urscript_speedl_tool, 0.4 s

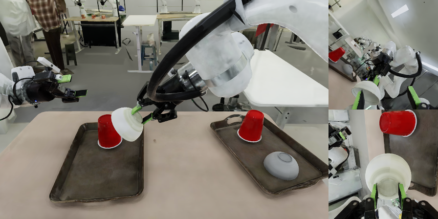R -70 340 493, -78 62 0, 62 78 0, 41. L -271 281 570, 97 -20 -12, -24 -84 -48, 76. Camera 576, 0 54 84, 100 -1 0

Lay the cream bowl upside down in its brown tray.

speedl(in_tool([-0.053, -0.007, 0.191, -0.93, -0.01, 0.00]), a=5) # right
rq_move(170) # right
speedl(in_tool([0.024, 0.093, -0.234, 0.01, 0.01, 0.00]), a=5) # left
rq_move(1) # left
